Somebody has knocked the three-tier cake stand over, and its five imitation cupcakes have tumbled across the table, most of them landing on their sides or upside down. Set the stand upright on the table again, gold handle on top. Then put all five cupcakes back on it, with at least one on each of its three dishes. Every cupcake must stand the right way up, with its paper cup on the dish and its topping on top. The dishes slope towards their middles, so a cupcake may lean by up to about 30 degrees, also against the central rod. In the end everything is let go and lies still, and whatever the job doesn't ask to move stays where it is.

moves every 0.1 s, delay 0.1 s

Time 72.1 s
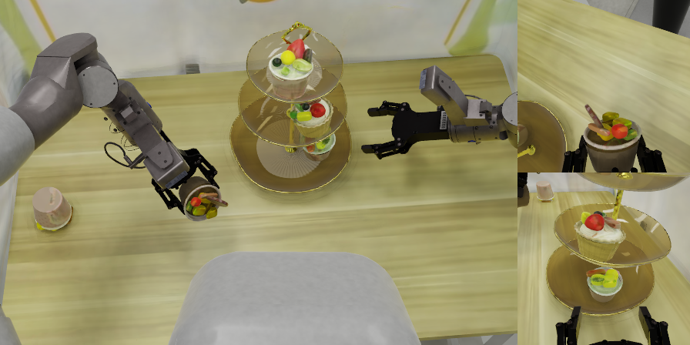C558 R547733417413544522521492597070e607681325 L477727380553580473426529440056e412644329

L511491521494485487490
L510491521494485487490
L508493521494486488490
L507493521493486488490
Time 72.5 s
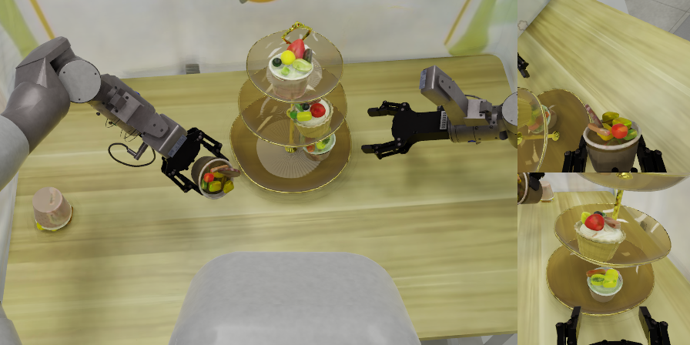C558 R547733417413544522521492597070e607681325 L482723388572566479446536424056e412650329

L507493521492486488490
L507493520492486488490
L506494520492486488490
L504495520492486488490
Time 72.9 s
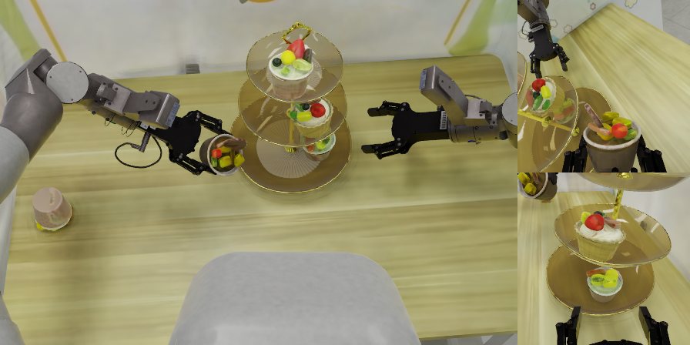C558 R547733417413544522521492597070e607681325 L485719396586550489468534412056e412657329

L502496520491486488490
L502496520491486488490
L501496519491486489490
L501496519490486489490
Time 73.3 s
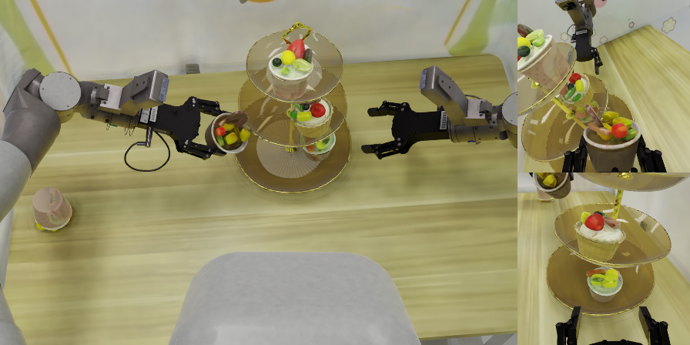C558 R547733417413544522521492597070e607681325 L487716404594534501491526404056e411663329

L500496519490486489490
L500497519490486489490
L499497519490486489490
L500498519489487489490
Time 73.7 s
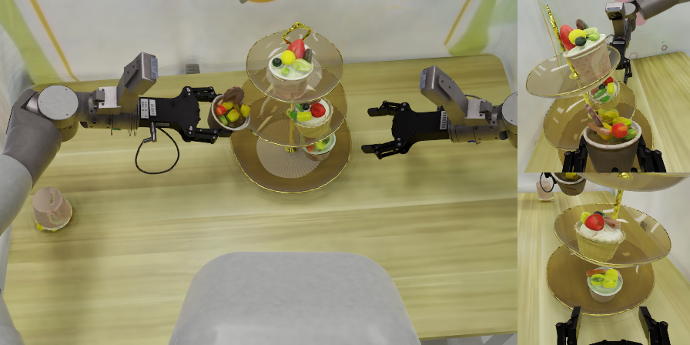C558 R547733417413544522521492597070e607681325 L487714413597520517514512402056e411667328

L509501520490488490490
L518504521491488491490
L525508514494494495490
L524511507498499498490
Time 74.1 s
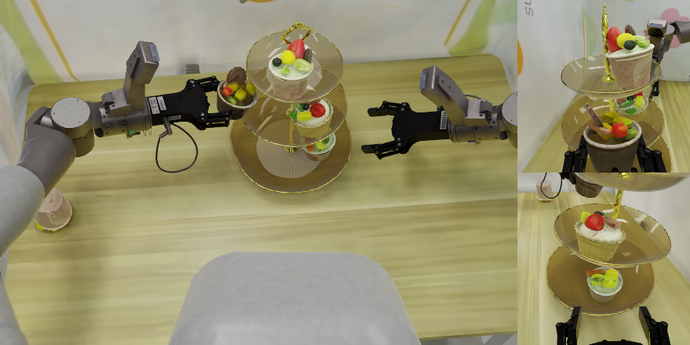C558 R547733417413544522521492597070e607681325 L493716421595512529529498404056e414672328

L520510506
L514509505
L511507505
L509505504
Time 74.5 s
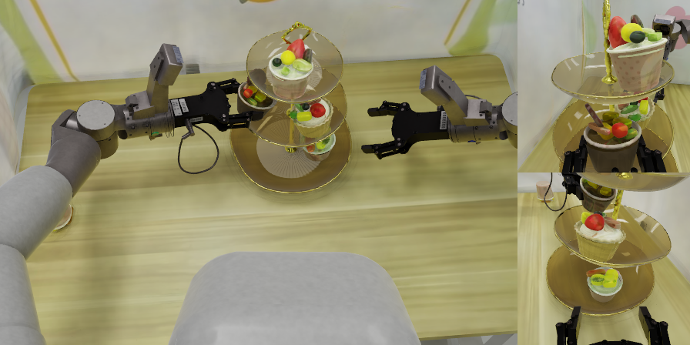C558 R547733417413544522521492597070e607681325 L499719423595511529529498404056e421675330

L507504503
L504503502
L503503502
L504504502
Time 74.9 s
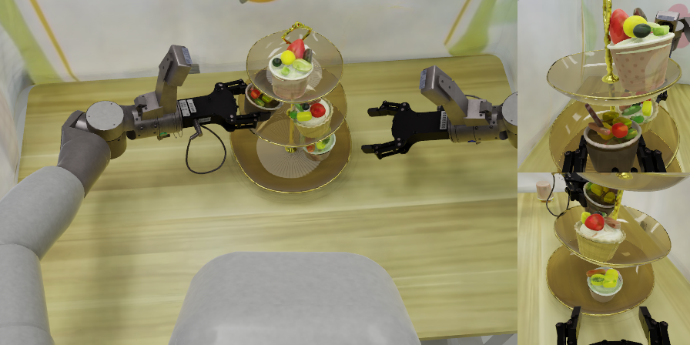C558 R547733417413544522521492597070e607681325 L502721423595511529529498404056e424677331

L505505502
L505505502
L502503502
hold
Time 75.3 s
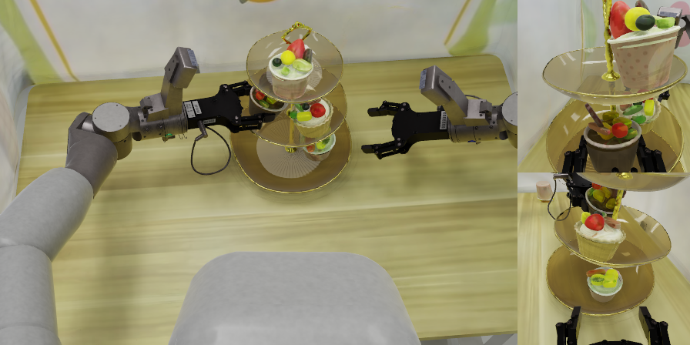C558 R547733417413544522521492597070e607681325 L504722424595511528529498404056e427679331

hold
hold
hold
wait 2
L500500500500500500515
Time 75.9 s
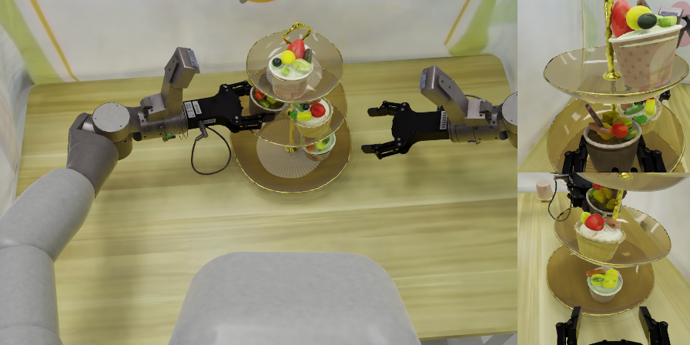C558 R547733417413544522521492597070e607681325 L503722424595511529529498404056e427679331

L500500500500500500515
L499499499500500500513
L498499499
L492499498
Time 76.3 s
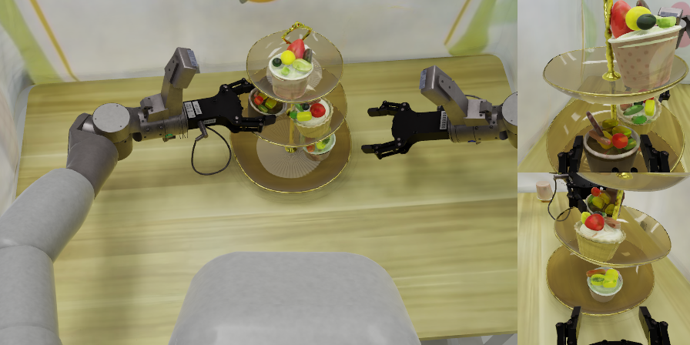C558 R547733417413544522521492597070e607681325 L503722424595511529529498404069e426679331

L487499496
L476498493
L468497491
L467497492
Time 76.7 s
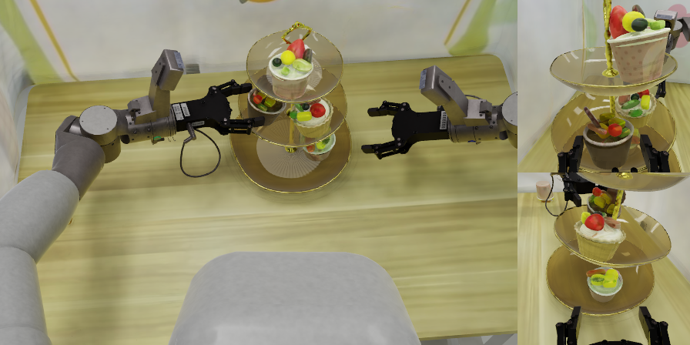C558 R547733417413544522521492597070e607681325 L495721421595511529529498404069e420677329

L473497492
L474492491
L472486491
L475480493
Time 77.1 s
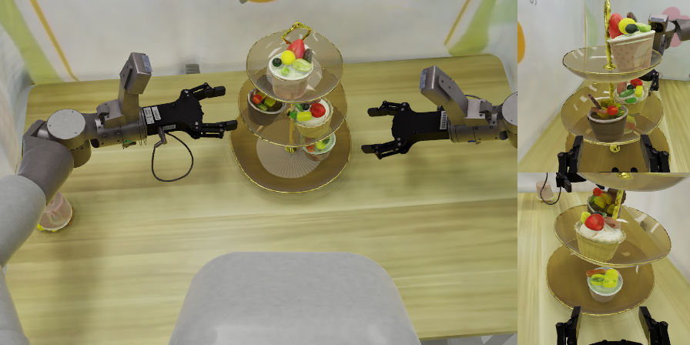C558 R547733417413544522521492597070e607681325 L484717418595511529529498404069e411673326

L480479494
L490487496e486494492
L496496498e493500495
hold
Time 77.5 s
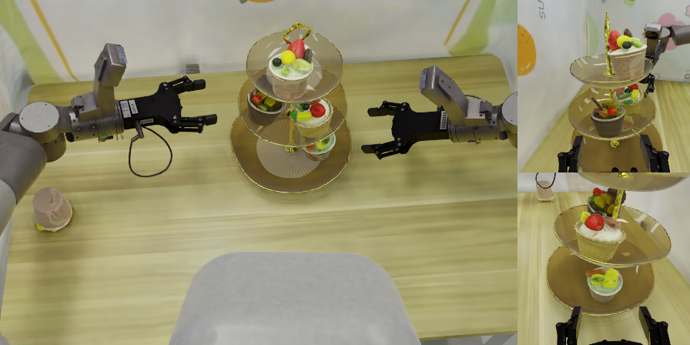C558 R547733417413544522521492597070e607681325 L479712417595511529529498404069e405670323

hold
hold
hold
hold
hold
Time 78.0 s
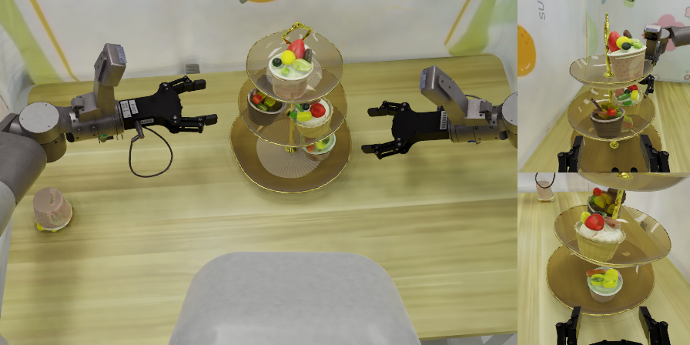C558 R547733417413544522521492597070e607681325 L479712417595511529529498404069e405670323

hold
L499505500499502505500
L497509499499505511500
L495509500500507515500
L494509500500508517500
L493510500499507518500
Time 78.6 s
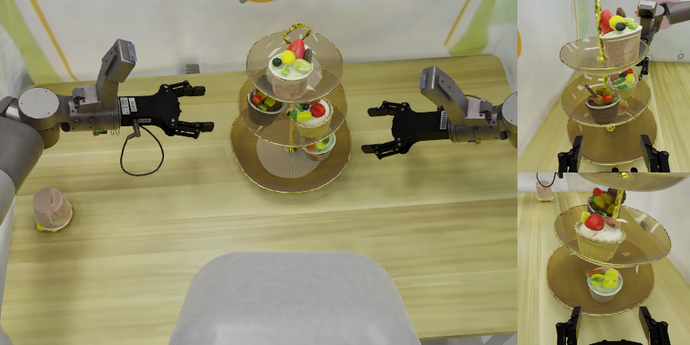C558 R547733417413544522521492597070e607681325 L478717415593530520520501402069e407666326

L492510500499506518500
L491509499499506518500
L490509498499506519500
L489508497499505519500
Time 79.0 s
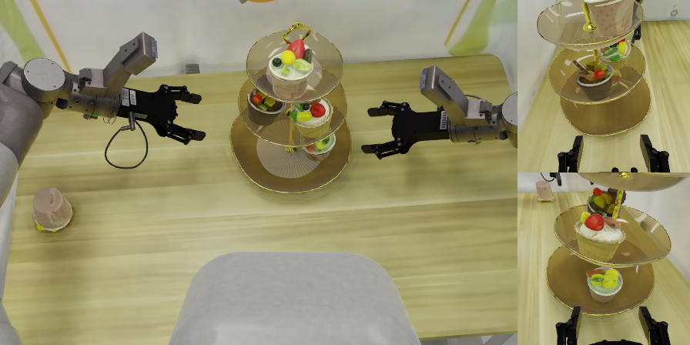C558 R547733417413544522521492597070e607681325 L474723414584554511511502401069e411659328

L488508496499504519500
L488507495499503519500
L488507494499503519500
L486506492499503519500
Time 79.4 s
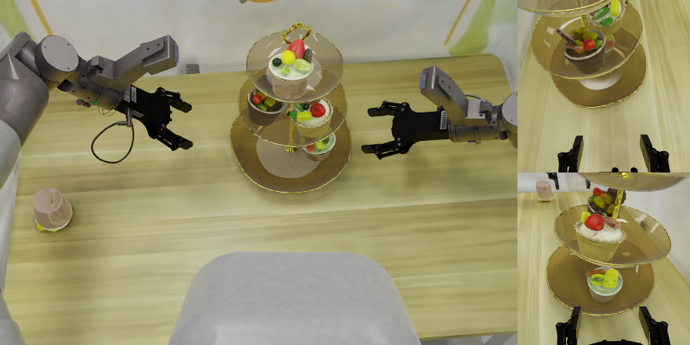C558 R547733417413544522521492597070e607681325 L468727412566575506507502400069e413651330

L485506491499503520500
L484505491499502520500
L484505490499501519500e502484498
L482504488499501519500e500486498
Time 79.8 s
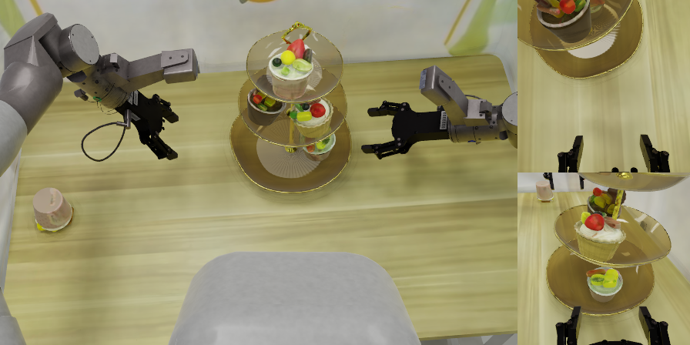C558 R547733417413544522521492597070e607681325 L460731408542591503504501400069e414643330

L483503487498501518500
L481502487499500519500
L479504486499500520500
L477503485498500519500
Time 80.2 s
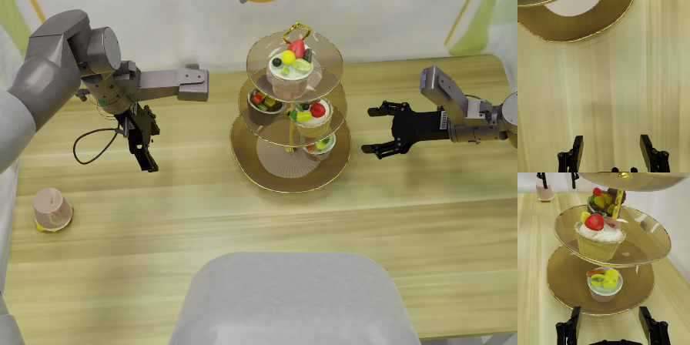C558 R547733417413544522521492597070e607681325 L452733402516599500505500400069e416637329

L475503485498500519500e502494499
L472504484499500520500e500497499
L476505483499500518500
L471504483499500519500
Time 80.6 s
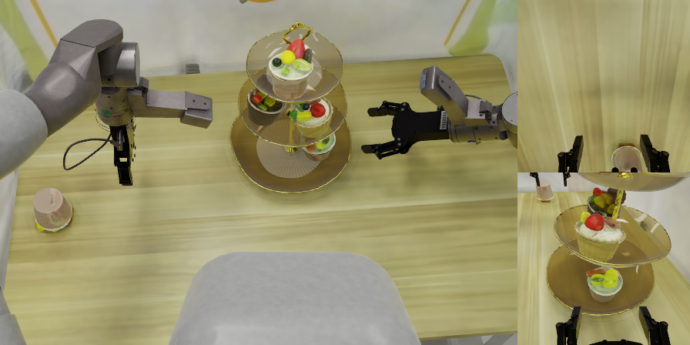C558 R547733417413544522521492597070e607681325 L440735396488599498506499400069e417634329

L468504484499500520500
L467504485500501518500e500500500
L471504487500501515500e495503499
L478505488500500511500
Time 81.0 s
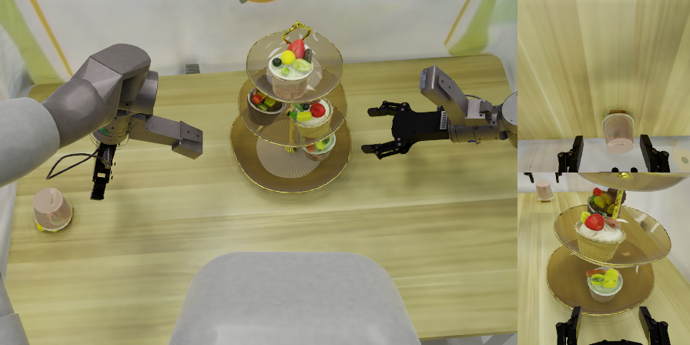C558 R547733417413544522521492597070e607681325 L426736391463593499506501400069e419632329

L483504491500501509500
L485502494501501508500
L487501496501501506500
L490501496501501505500e494505499
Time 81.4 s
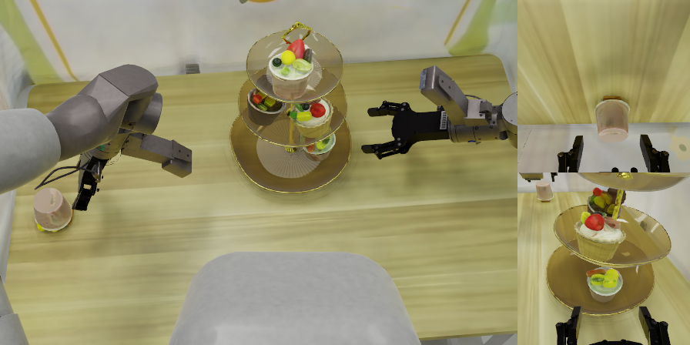C558 R547733417413544522521492597070e607681325 L420737388453588500505502400069e418633329

L491501497501501504500e493506499
L495503495500500502500
L494501497500500503500
L492501498500500504500
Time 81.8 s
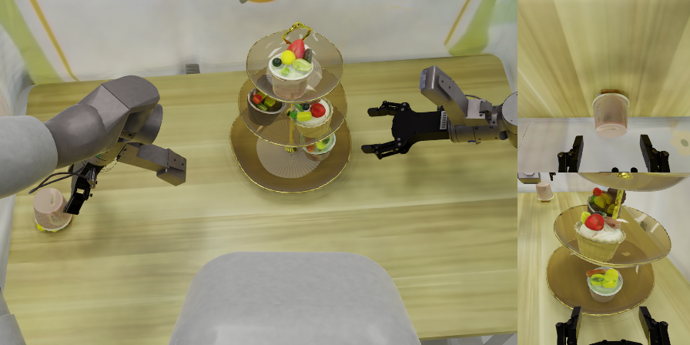C558 R547733417413544522521492597070e607681325 L417738387449586501504503400069e417634328

L493501498500501503500
L496501498
L498500499
hold
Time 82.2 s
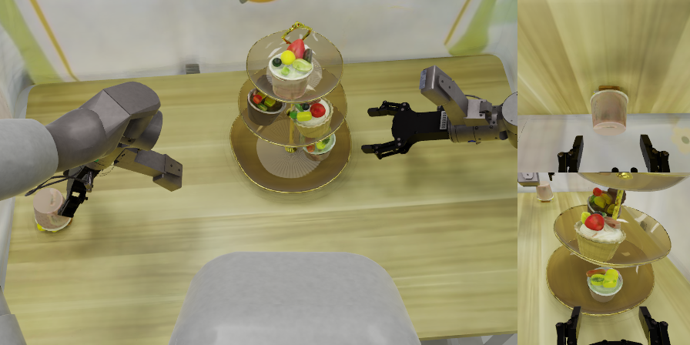C558 R547733417413544522521492597070e607681325 L415738386447585501503503400069e417634328

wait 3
L494507500499500499500
L487515500498499498500
L482522500
L483524500499499498500
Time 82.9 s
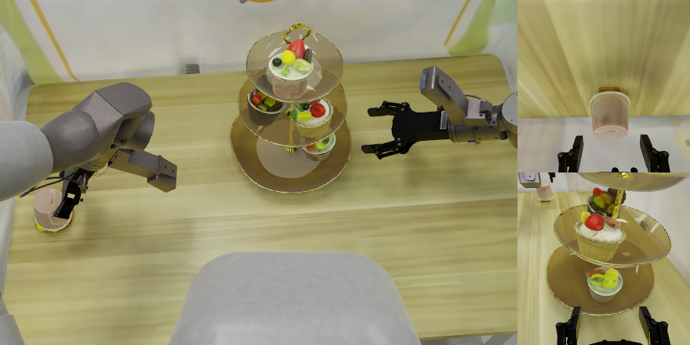C558 R547733417413544522521492597070e607681325 L411742387448585500503502400069e415637328

L486523499e486522498
L487520498e486522498
L493517497
L495513499
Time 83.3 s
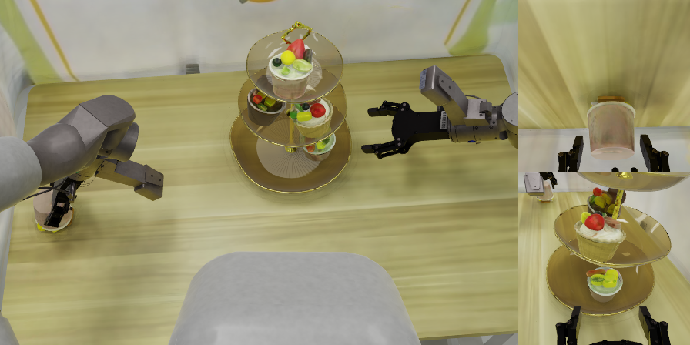C558 R547733417413544522521492597070e607681325 L406750386449586499504501400069e411643328

L496508500
L497506500
L498503500500500500460
L500502500500500500460e496506499
